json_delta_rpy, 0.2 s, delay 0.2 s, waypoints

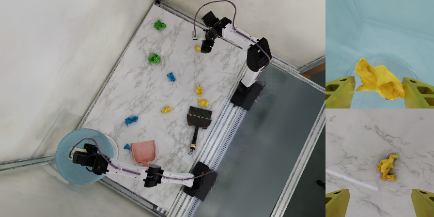R 351 -412 91, 22 9 -97, 37 -93 -1, 75. L 616 472 140, 59 16 -79, 27 -96 0, 52. Camera 282 197 1344, 7 -12 -99, -87 -49 0

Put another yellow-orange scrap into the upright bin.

{"right": {"position": {"x": 0.3, "y": -0.4, "z": -0.8}, "rotation": {"roll": -0.3, "pitch": 0.0, "yaw": 0.0}, "grip": 0.81}, "left": {"position": {"x": -1.0, "y": -0.5, "z": -10.7}, "rotation": {"roll": -0.1, "pitch": 1.1, "yaw": -0.6}, "grip": 0.50}}
